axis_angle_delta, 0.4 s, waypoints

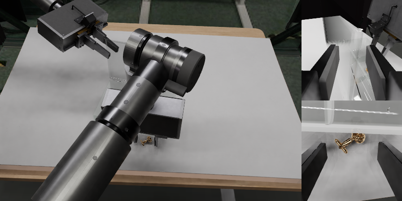R 553 -19 24, 10 9 -99, 77 -64 2, 42. L 558 177 142, 41 -88 -25, -89 -44 8, 23. Camera 380 -334 585, 32 56 -76, 88 -48 2

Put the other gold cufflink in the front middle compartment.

right position: 0.2 0.3 -1.2; rotation: -0.44 0.74 0.51 0.2; gripper: 4.2
left position: -0.2 -0.1 0.1; rotation: -0.92 -0.01 -0.38 0.2; gripper: 2.2
